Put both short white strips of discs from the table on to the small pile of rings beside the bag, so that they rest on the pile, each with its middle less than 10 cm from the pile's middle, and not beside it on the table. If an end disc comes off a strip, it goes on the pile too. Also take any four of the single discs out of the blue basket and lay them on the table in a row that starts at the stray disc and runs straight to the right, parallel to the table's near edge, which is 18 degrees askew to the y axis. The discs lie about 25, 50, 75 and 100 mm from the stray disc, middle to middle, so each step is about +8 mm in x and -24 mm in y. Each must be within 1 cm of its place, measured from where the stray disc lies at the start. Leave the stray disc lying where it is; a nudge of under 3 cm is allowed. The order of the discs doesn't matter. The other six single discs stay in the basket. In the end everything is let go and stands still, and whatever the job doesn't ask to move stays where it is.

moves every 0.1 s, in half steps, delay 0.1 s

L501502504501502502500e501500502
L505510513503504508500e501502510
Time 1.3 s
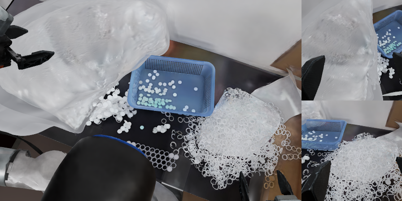C571 R562645256497528596600503503083e525652201 L438607322553561559575499434082e406600263

L511522530505510520500e503502520
L518536545509516531500e505504532
L527548554513524542500e508504542
L543556557518534551500e513506548
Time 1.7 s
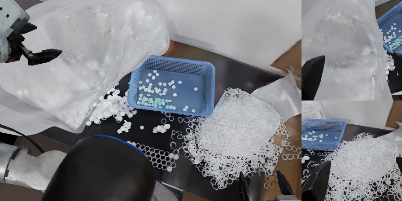C571 R562645256497528596600503503083e525652201 L441612327550566556569509428082e407601268

L558568556521546560500e519504553
L576574547525560565500e524504557
L594578533530574568500e531504559
L612584511531588570500e536502559
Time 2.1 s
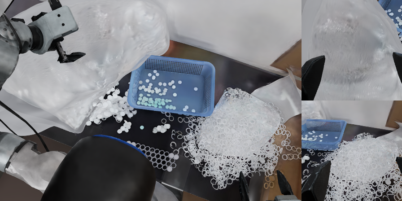C571 R562645256497528596600503503083e525652201 L453626336542576549535536414082e411602278

L620592485531602570500e543500557
L619600458531612570500e549498555
L606610429526620567500e551498550
L589610405520624563500e554496545
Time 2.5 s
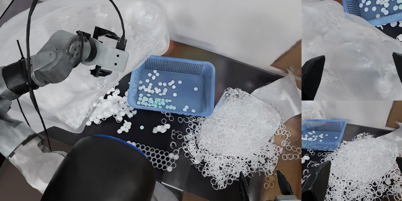C571 R562645256497528596600503503083e525652201 L474644331536586536461549422082e419602289

L562608387514626559500e554494538
L531604379509622554500e554494532
L502594380505616551500e549494525
L476580390501604546500e545494520
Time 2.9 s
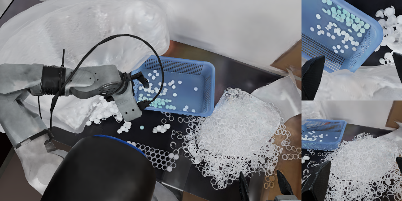C571 R562645256497528596600503503083e525652201 L484664311525595517407528478082e429602296

L460564406498592541500e539492514
L454548423496576535500e533492510
L457534443497558527500e525494506
L469518466498536518500e514494504
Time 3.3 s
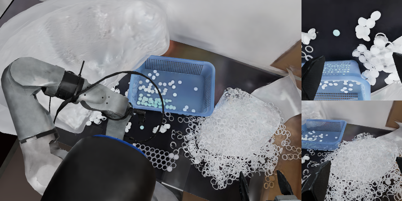C571 R562645256497528596600503503083e525652201 L478675295508600506404506529082e437601299

L484506484501518508500e506496500
L494500494501508502500
L499498498
L500496500
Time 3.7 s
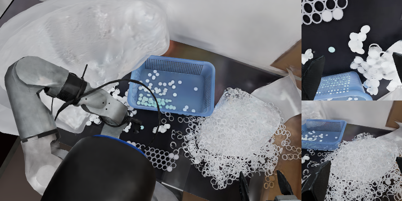C571 R562645256497528596600503503083e525652201 L475677292503600505408501539082e438601299

hold
hold
hold
hold
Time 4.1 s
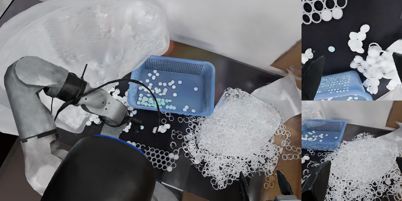C571 R562645256497528596600503503083e525652201 L475676292503600505408501540082e438601299

hold
hold
L500528500500500500494
L498556501500500500494
L498562505503498501488
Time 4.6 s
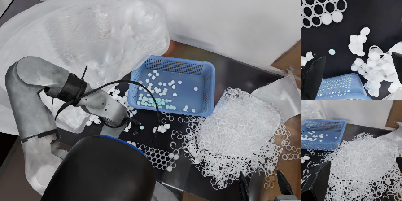C571 R562645256497528596600503503083e525652201 L475679291503600503409501541079e439602300

L500552511504496499488
L501534508504498499488
L500524506502498499488
L502512506502500499488
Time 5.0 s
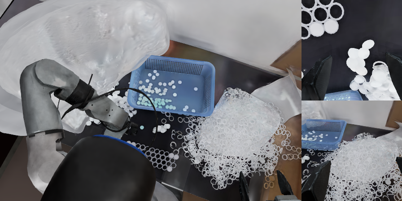C571 R562645256497528596600503503083e525652201 L475688291503600504409501541062e442608302

L501506504500498500491
L501504502500500500488
L499502498500500500488
L499502498500500500488
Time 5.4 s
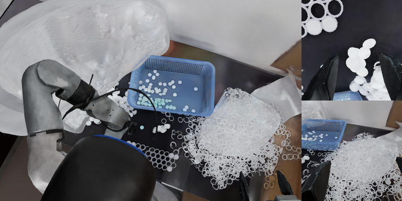C571 R562645256497528596600503503083e525652201 L475689292503600505409501541045e442609302

L497502499500500500488
L497502499501500502488
L500500500500500500488
L500500500500498500488
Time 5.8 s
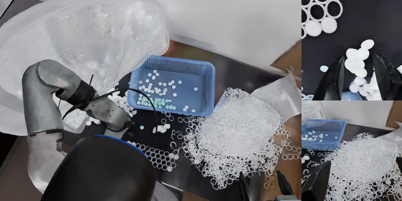C571 R562645256497528596600503503083e525652201 L475689292503600505409501541032e442609302

L500500500500498500494
L500500500500500500494
L498480501500490500494
L496460501500480500504
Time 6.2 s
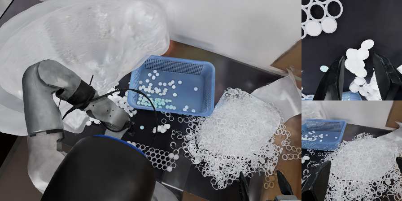C571 R562645256497528596600503503083e525652201 L475689292503600505408501540032e442609302

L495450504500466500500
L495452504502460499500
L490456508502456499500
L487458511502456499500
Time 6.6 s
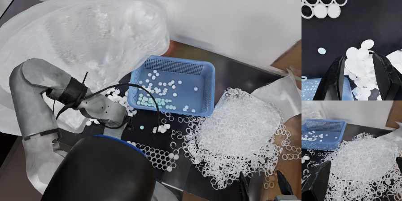C571 R562645256497528596600503503083e525652201 L473681293502600507402501521032e437605300

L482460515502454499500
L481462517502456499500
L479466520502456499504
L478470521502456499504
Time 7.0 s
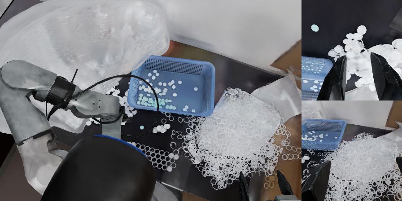C571 R562645256497528596600503503083e525652201 L470674296500600509400501494026e432602297

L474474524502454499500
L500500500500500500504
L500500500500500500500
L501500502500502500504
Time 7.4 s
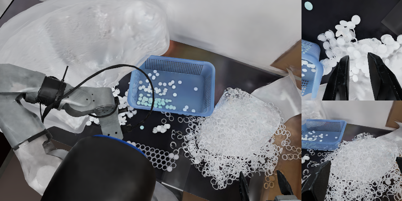C571 R562645256497528596600503503083e525652201 L467671298498600509403500477019e428601295

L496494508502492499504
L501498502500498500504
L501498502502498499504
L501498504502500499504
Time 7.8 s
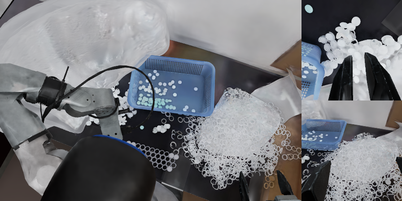C571 R562645256497528596600503503083e525652201 L467671298498600509403501477011e428601295

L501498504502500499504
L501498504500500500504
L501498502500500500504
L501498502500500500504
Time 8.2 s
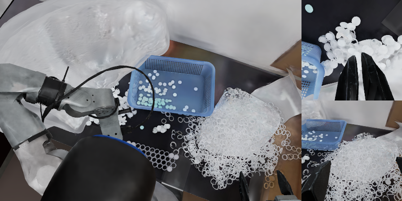C571 R562645256497528596600503503083e525652201 L467671298498600510403501476003e428601295

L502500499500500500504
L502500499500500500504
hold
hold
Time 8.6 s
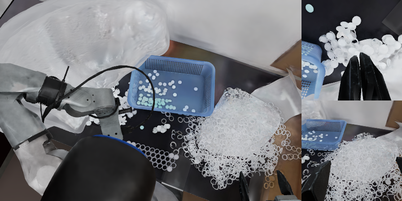C571 R562645256497528596600503503083e525652201 L467671299498600510403501477000e428601295

hold
L503508497498516501514
L509516495498530501512
L511524496498542501518
L511526496498544501512
L509524497498542501518
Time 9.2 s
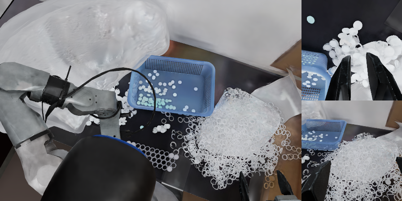C571 R562645256497528596600503503083e525652201 L469674297500600508400500493019e430601296

L508520497498536501513
L506516498498530501506
L506516498498528501513
L505516496498528501512
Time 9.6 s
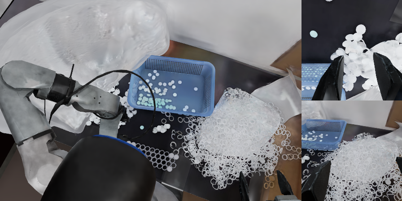C571 R562645256497528596600503503083e525652201 L471677297502600506401501514036e432602298

L505516496498528501507
L501512497500520500500
L500508500500510500500
L498504501
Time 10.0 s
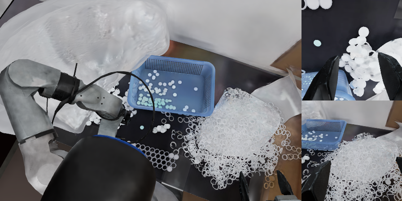C571 R562645256497528596600503503083e525652201 L472679296503600505404502528045e434603299

L496502501
L496502499
hold
hold
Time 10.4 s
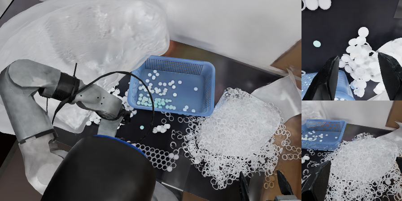C571 R562645256497528596600503503083e525652201 L472679296503600505404501529045e434603299

hold
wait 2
L501514497503498509495
L501526497504498518495
L503530501507496521500
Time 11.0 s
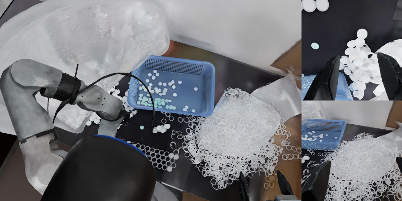C571 R562645256497528596600503503083e525652201 L471681296500600505405498530043e435604299

L499516504507496513500
L499512504505496507500
L499514503
L498516501
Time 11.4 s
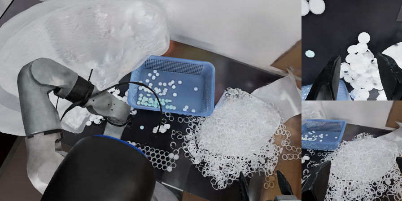C571 R562645256497528596600503503083e525652201 L472684296492599508405490529041e441607302

L501514502
L501514502
L501516502
L501510502
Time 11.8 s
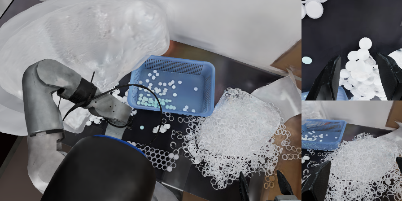C571 R562645256497528596600503503083e525652201 L471687296491599508405489529041e442609302

L501504502
L501500502501500502494
L501500502501500502494
L501500502501498502488
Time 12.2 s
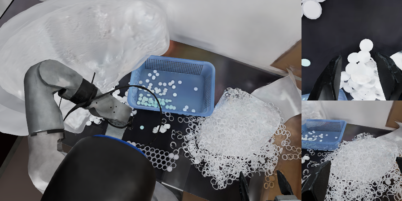C571 R562645256497528596600503503083e525652201 L472688296491599509405489529038e443610302

L500498500500498500488
L502498499500500500488
L501500497500500500494
L502500499500500500494
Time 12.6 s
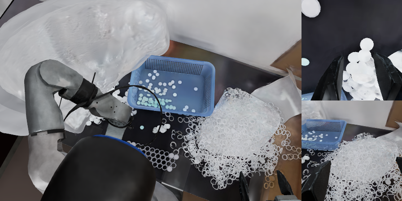C571 R562645256497528596600503503083e525652201 L471688296491599509405489528034e443610302

L502500499500500500494
L499500498500500500504
hold
hold
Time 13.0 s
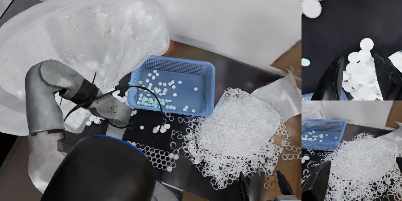C571 R562645256497528596600503503083e525652201 L472688296491599509405489528034e443610302

hold
hold
L501492502
L500482500
L502478499
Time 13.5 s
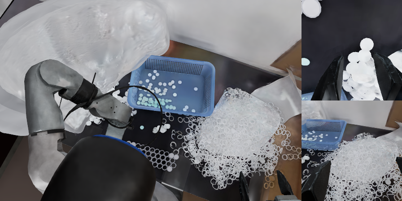C571 R562645256497528596600503503083e525652201 L472688296491599510405489528034e443609302

L501478497
L501486496
L499492498
L499498498
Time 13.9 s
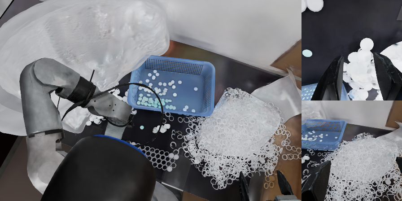C571 R562645256497528596600503503083e525652201 L472684297491599510405489528034e442607302

hold
hold
hold
L500480500499490498500
L500460500499478498500
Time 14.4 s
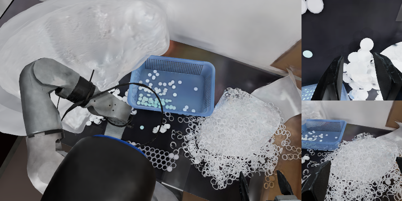C571 R562645256497528596600503503083e525652201 L471684297491599510404489527034e441606301

L498452501501466496500
L496454499501460496500
L489458504501456496500
L486460509501454496500
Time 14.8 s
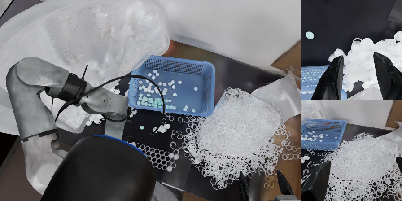C571 R562645256497528596600503503083e525652201 L471676297491599509401491508034e437602299

L479464514502454495500
L476466517502456495500
L473472520503456497500
L472476523503456497500
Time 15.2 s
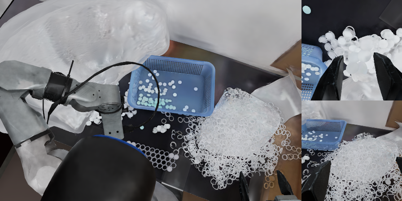C571 R562645256497528596600503503083e525652201 L467669300492599508402494480034e430600296

L469488526503456497500
L466496529505454496500
L471514525506454498500
L472530523506454498500
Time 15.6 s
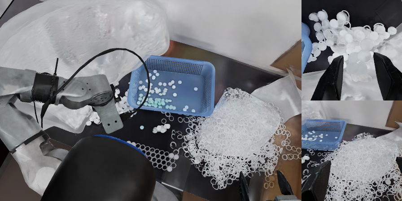C571 R562645256497528596600503503083e525652201 L462667304492599508411497454034e425600293

L481540517506454500500
L488540515506458500500
L493528511506468500500
L497520510506478498500
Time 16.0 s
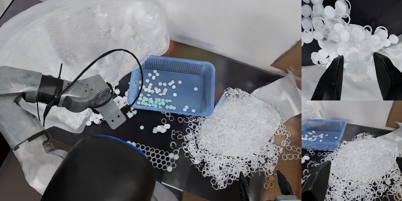C571 R562645256497528596600503503083e525652201 L459674305490599507425498434034e426603294

L499520509504486499500
L500520506502490499500
L500518506504492499500
L500514506504494501500
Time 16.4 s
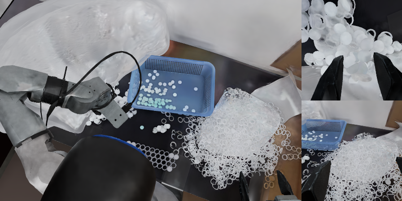C571 R562645256497528596600503503083e525652201 L458677306490599508431499428034e428605296

L500514506
L500516506
L499514504
L499506504
